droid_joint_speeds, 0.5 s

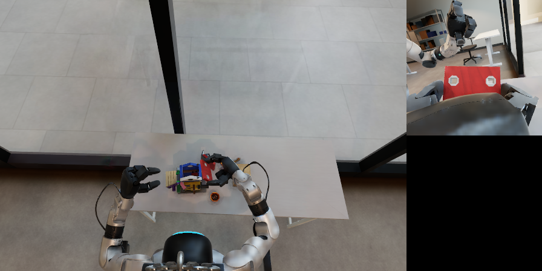R joints -43 -47 20 -4 52 56 9, 330 -56 222, -17 98 -6, 96 15 -24, 83, tips -24 36 130, -29 130 125, -51 43 53. L joints -11 40 2 -12 5 -30 12, 280 115 305, 31 -93 -21, 29 -12 95, 63, tips 22 41 129, 20 109 127, 47 33 51. Camera 31 -30 1110, 45 -1 -89, 0 -100 2

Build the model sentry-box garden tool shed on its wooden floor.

[-0.04, 0.07, 0.28, -0.05, -0.38, -0.15, -0.23, 0.61, 0.000, 0.000, 0.000, 0.000, 0.000, 0.000, 0.000, 0.000, 0.000, 0.00, 0.00, 0.00, 0.00, 0.00, 0.00, -0.01, 0.30, 0.000, 0.000, 0.000, 0.000, 0.000, 0.000, 0.000, 0.000, 0.000]
